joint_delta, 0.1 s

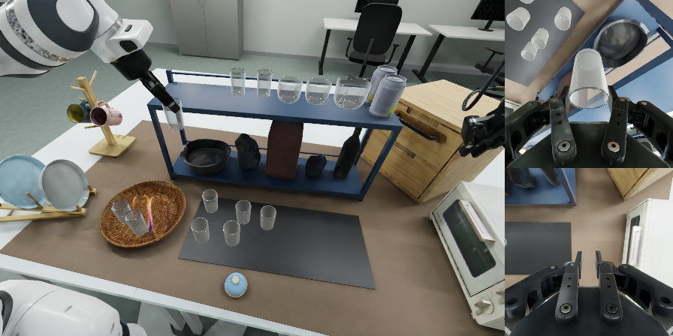R joints 6 -31 -4 -120 -2 103 1, 438 -373 404, 26 2 -97, 5 -100 0, 22. L joints -5 -26 5 -119 -18 110 52, 488 350 402, 34 -33 -88, 71 70 1, 52. Camera -36 26 700, 72 13 -68, 19 -98 2

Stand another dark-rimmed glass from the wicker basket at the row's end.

R500500500500500500500501 L501588476619517487408459
